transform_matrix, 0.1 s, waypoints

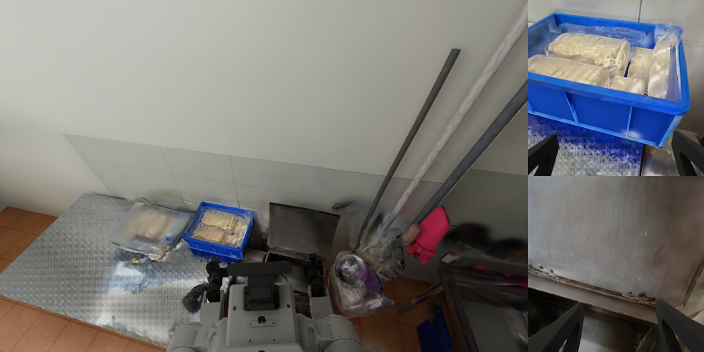R 442 -272 183, 89 -6 -44, -2 -100 9, 58. L 451 238 206, 94 -2 -34, -2 -100 1, 89. Camera -94 -22 1424, 70 0 -71, -4 -100 -3
right matrix: 0.449 -0.022 0.893 0.442 0.075 -0.995 -0.063 -0.272 0.891 0.095 -0.445 0.183; gripper: 0.058
left matrix: 0.344 -0.015 0.939 0.451 0.003 -1.000 -0.017 0.238 0.939 0.009 -0.344 0.206; gripper: 0.089

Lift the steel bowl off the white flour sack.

right matrix: 0.580 -0.003 0.815 0.454 0.322 -0.918 -0.233 -0.318 0.748 0.397 -0.531 0.194; gripper: 0.060
left matrix: 0.344 -0.015 0.939 0.452 0.003 -1.000 -0.017 0.238 0.939 0.009 -0.344 0.209
